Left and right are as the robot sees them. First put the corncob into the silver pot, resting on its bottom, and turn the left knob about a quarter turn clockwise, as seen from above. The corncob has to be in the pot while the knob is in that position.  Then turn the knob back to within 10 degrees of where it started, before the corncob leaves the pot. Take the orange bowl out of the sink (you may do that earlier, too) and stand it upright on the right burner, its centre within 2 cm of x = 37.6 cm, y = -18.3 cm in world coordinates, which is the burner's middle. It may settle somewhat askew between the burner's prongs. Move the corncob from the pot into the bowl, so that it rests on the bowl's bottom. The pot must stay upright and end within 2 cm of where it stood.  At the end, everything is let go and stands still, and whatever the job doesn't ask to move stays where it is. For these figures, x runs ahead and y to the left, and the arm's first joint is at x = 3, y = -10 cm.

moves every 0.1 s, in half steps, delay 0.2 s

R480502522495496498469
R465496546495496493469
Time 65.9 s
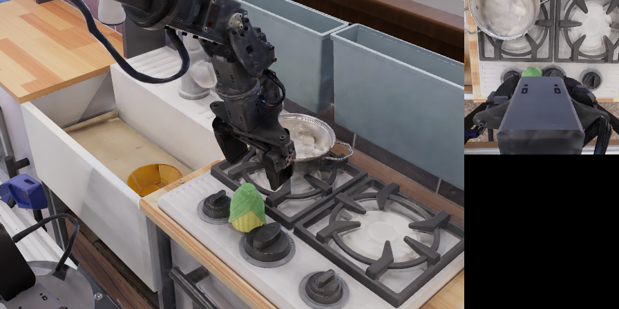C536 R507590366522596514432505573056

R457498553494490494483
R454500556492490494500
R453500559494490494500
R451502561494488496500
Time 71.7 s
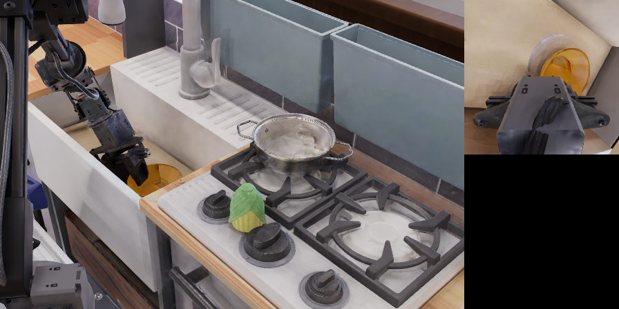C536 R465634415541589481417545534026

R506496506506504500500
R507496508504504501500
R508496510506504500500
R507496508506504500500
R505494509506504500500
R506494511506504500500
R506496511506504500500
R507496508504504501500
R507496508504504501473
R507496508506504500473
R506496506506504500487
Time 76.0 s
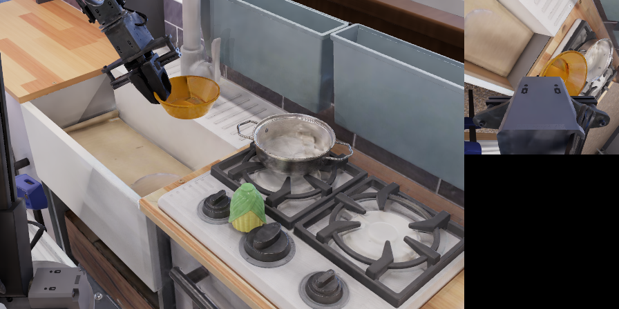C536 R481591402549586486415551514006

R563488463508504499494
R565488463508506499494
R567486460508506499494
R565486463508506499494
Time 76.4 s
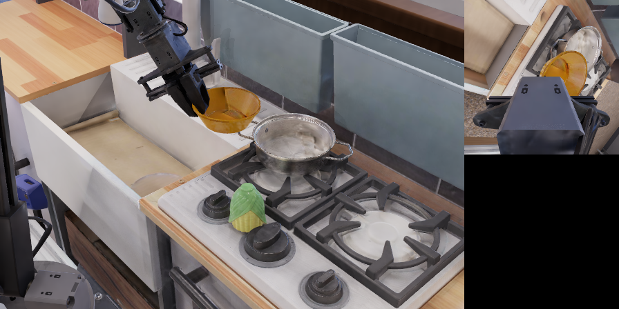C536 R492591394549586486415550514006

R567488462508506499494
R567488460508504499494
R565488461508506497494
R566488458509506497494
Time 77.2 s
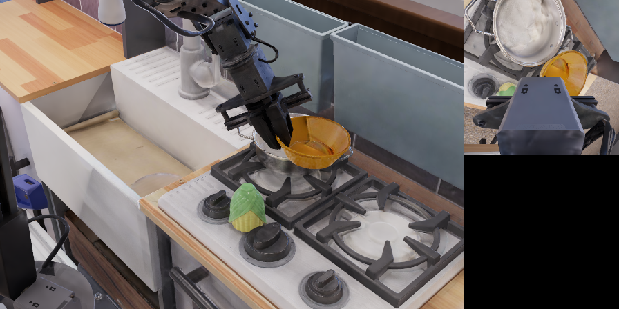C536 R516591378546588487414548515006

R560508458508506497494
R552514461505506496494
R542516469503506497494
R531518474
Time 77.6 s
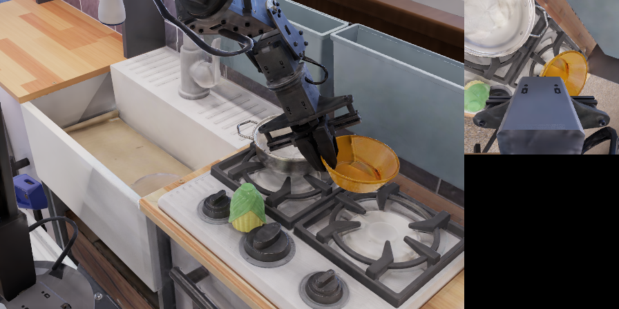C536 R526592370547588490414548517006

R526512483
R519510489
R516512492
R513510494
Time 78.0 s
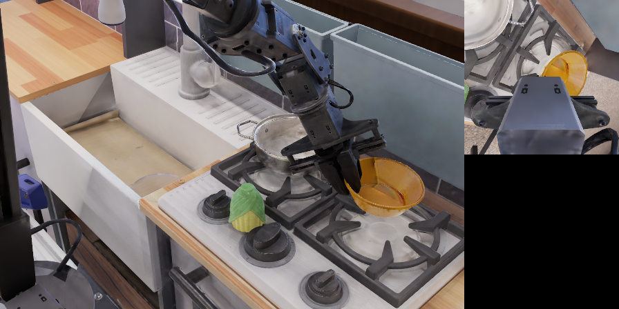C536 R531596366547588489414548518006

R509508497
R508508497505502496494
R508510497505504496494
R508512497
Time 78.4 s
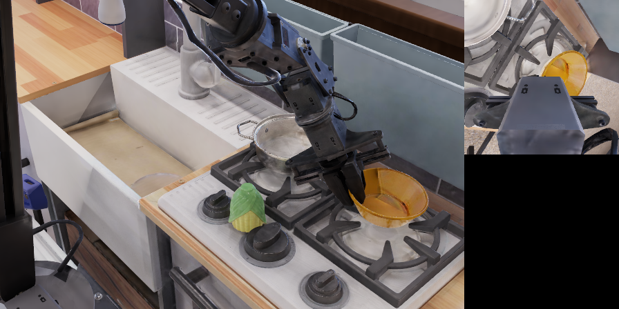C536 R532599365547588489414548516006

R508508499
R508500499
R508496499
R509494501
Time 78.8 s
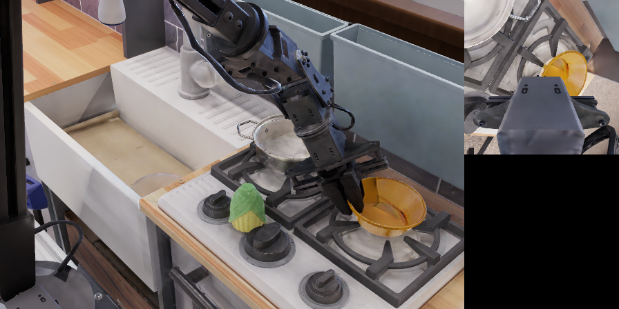C536 R532601365547587489414548516006

R508494499
R509494501506502498494
R509494501
R507494502506504498494
R508494499505504496494
R508494499505504496494
R506496500506504498494
R507496502
R509496501
R507494502
R507494502505502496515
R507494502503502497515
R507494502504502499511
R506496500506504498500
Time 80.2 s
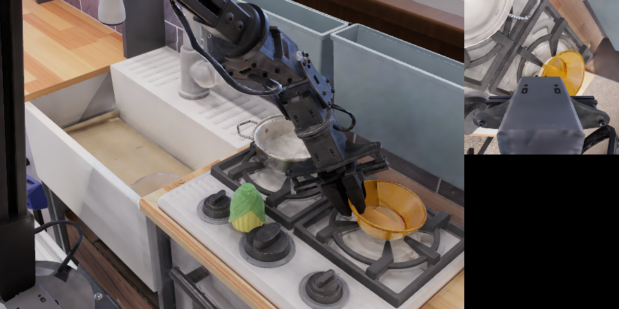C536 R532602365547587489414549516014

R507494502506504498500
R506494500
R508494499505504496500
R492468503505504496500
R477442506504506499500
R465438510506506500500
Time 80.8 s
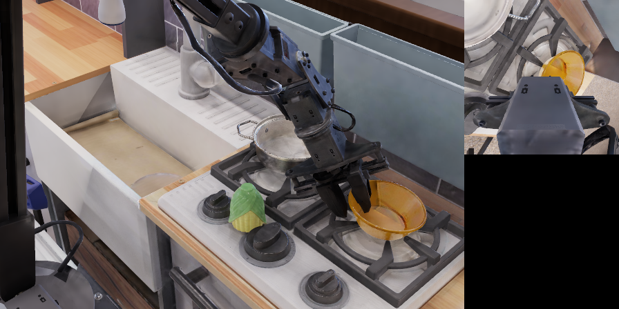C536 R532601365547587488414548516020

R462442518510504499500
R461462516513512506500
R460478514517522518500
R462486511518524521500
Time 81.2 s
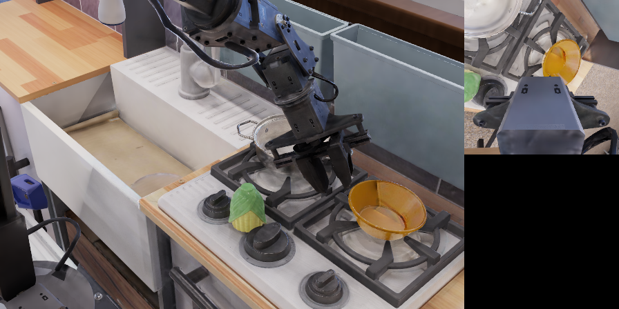C536 R524592365542590486413544523020

R465488510517524519500
R465490510517526519500
R465490510517528519500
R468488511517524518500
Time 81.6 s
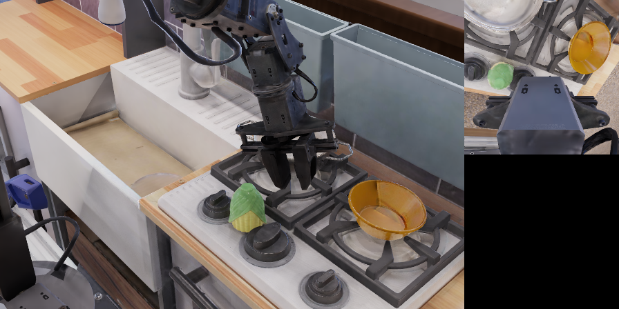C536 R514594365521597487412525540020

R475490509515522514500
R482490508514520510500
R492490507510512505500
R493490505510512503500
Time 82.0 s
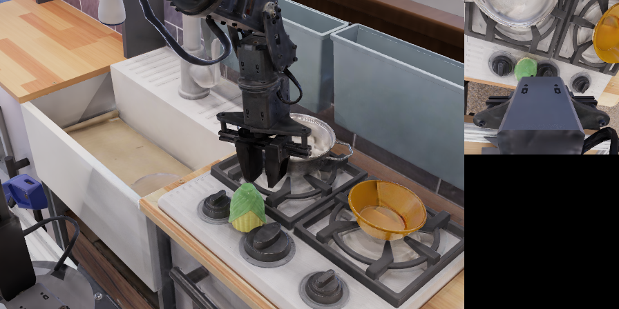C536 R508593367508599492416511553020

R492490507510514505500
R491492505510514505500
R491492505510514505500
R491492503509516507500
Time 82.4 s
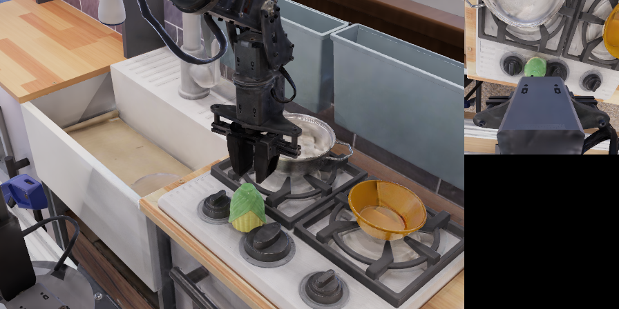C536 R506593368503600495418505556020

R495492504508514504500
R503492501506510500500
R504490501506506498500
R504490501505506496500
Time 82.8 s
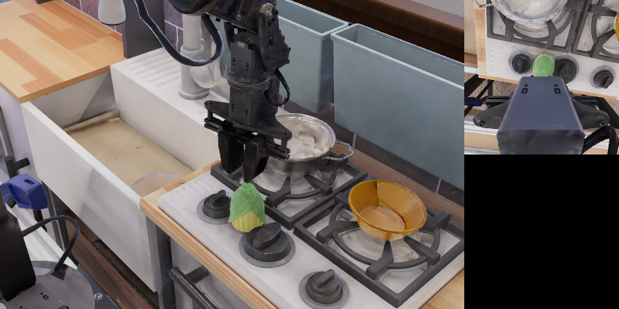C536 R503593369498600498421500561020

R507492502505506496500
R507492502506506498500
R507492502506506498500
R507492502503506497500
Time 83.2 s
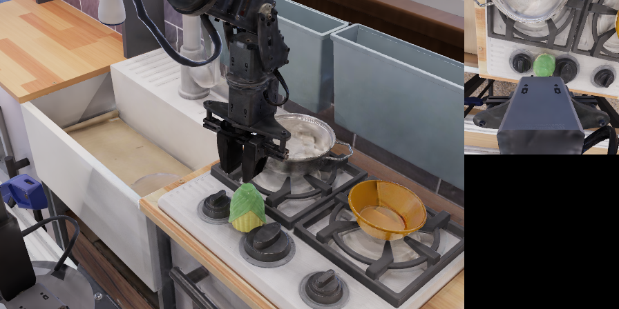C536 R503593368498600498421499561020

R507492502503506497500
R507492502505506496500
R507492502505506496500
R507492502503506497500
R507492502503506497500
R507492502505506496500
R508506504505504496532
R510520503505502496532
R510528503505502496519
R510528503
R509524501
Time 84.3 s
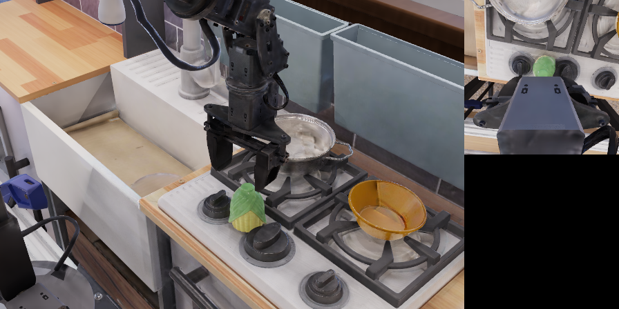C536 R503595369499600500421500561050

R510518503503502497500
R510510503
R509508501
R509510501504504499500
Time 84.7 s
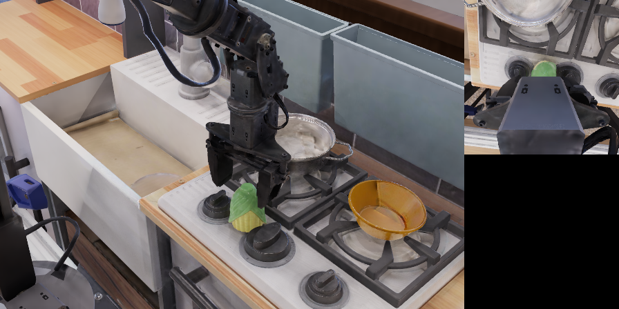C536 R503600369500600500420500561051

R507512502
R509512501504506499500
R507510502504506499500
R507504502503506497500
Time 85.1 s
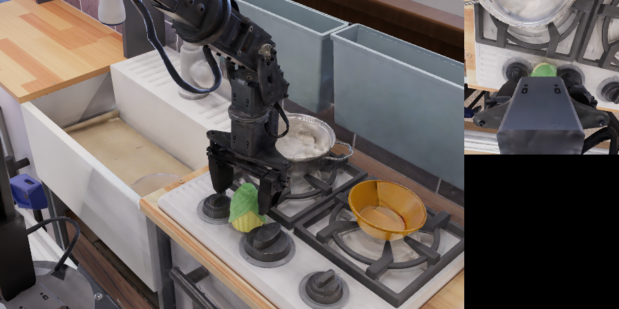C536 R504602369500600500420500560051

R507500502503504497500
R507498502504504499500
R507498502504504499500
R507498502504506499500
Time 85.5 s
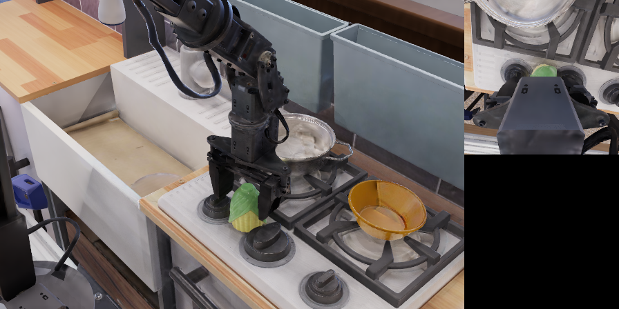C536 R504604369500600500420500560051

R507496502503506497500
R507496502503506497500
R507496502504504499500
R507496502504504499500
R507498502503506497500
R507498502503506497500
R507498502504506499500
R507496502504504499500
R507496502503506497500
R507498502503506497460
R507498502504504499460
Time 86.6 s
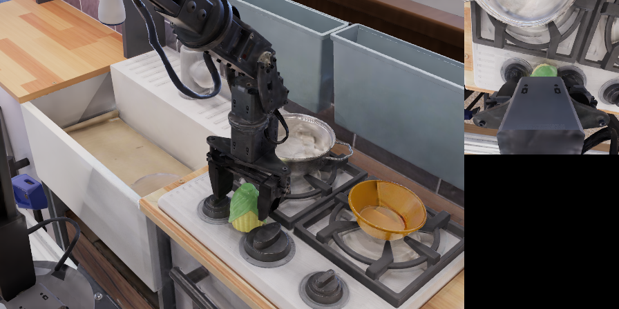C536 R504604369499600500420499559051

R508496504504506499462
R508496504503506497469
R506498504503504497470
R506496504504504499470
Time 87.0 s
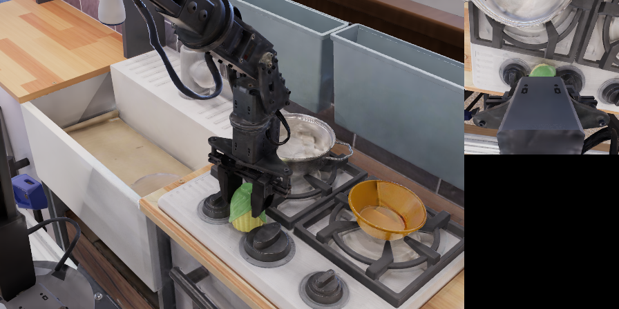C536 R504604369500600500420500560031

R509480507505504496490
R511464513504504492490
R512444515504504492490
R513430513504504494490
R521412529507504491490
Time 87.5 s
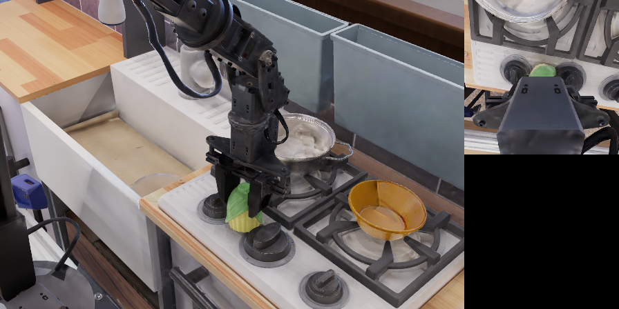C536 R503601368497600497421499561031

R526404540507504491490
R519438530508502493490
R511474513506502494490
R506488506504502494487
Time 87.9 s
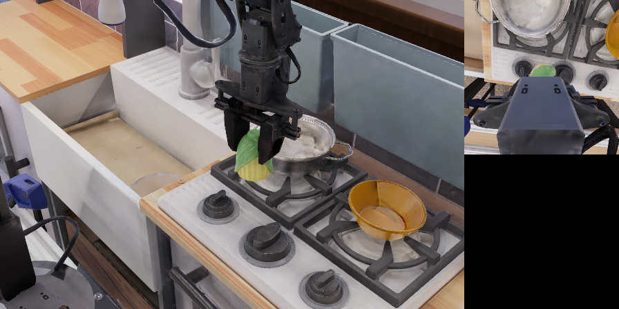C536 R506588373499600499421500561022

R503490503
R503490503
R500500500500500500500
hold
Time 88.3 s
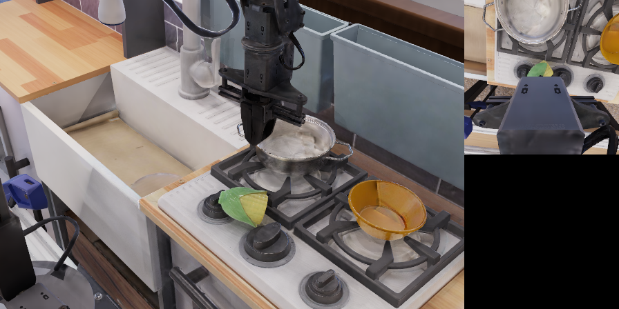C536 R507586374500600500421500561000

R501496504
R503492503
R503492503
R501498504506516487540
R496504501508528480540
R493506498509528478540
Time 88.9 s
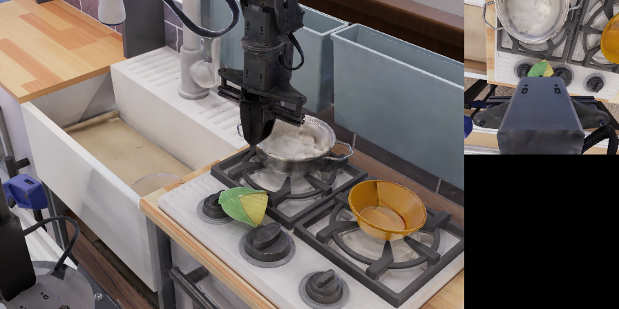C536 R507587373501600499423502564011

R494502502511528477522
R494502500511530477509
R492504503511530477500
R492504503511528477500
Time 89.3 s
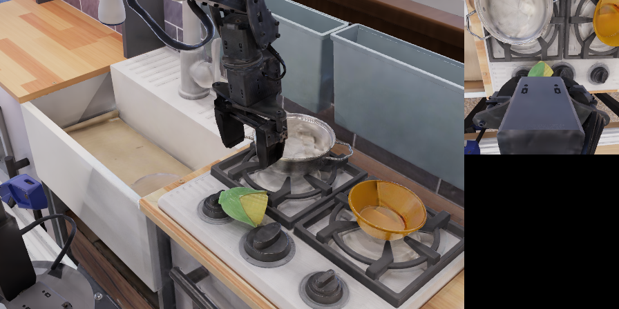C536 R505590372516599500440510580052

R491502503511526477500
R491504503512526479500
R493502505514528478500
R492504503513528476500
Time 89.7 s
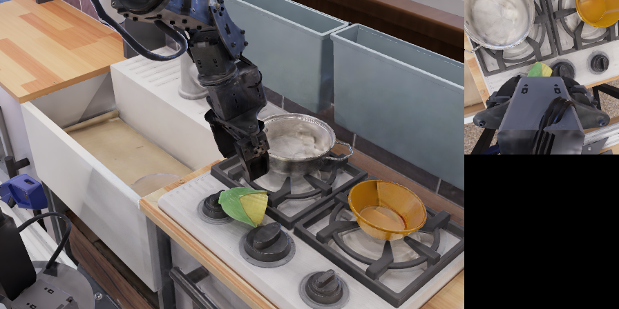C536 R503593371531595498461514591052

R491504503511526477500
R489504504512526479500
R489506504512524481500
R491504505507512489500
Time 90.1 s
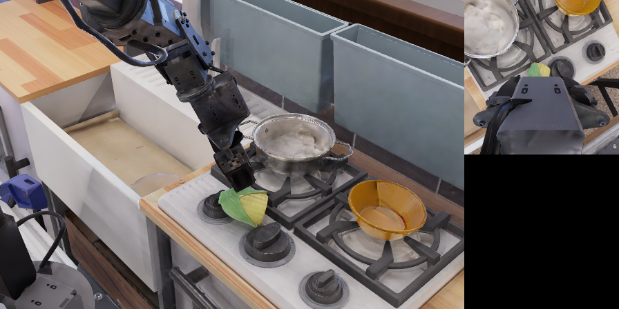C536 R502594370544590496482513597052

R493504505507514489500
R494506502509524482500
R492504503507514489500
R492506503507516489500
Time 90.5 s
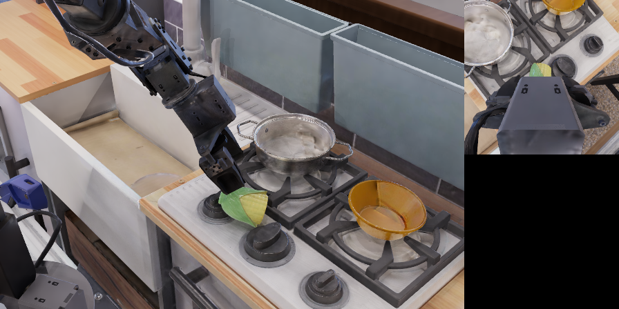C536 R501595371554584494498508600052

R494506502511526482500
R491506505507514489500
R494502506
R500498506
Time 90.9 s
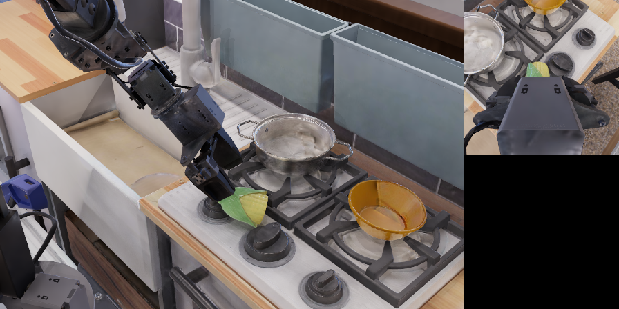C536 R499597370560579489512505599052

hold
R501498504
hold
R499498504
hold
R501498504
R501498504
R502498506
R499498504
R501498504
R499498504
R510510505
R517522505507502502500
R513518502505504502500
R515514499506504500500
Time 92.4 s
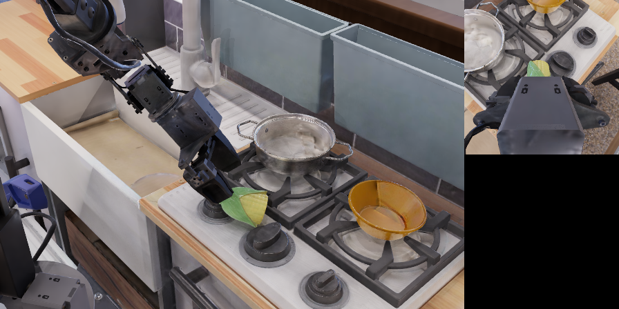C536 R500599371561579490511505599052

R515514501507504502500
R515514501505504502500
R515514501507504502500
R511506502506504500500
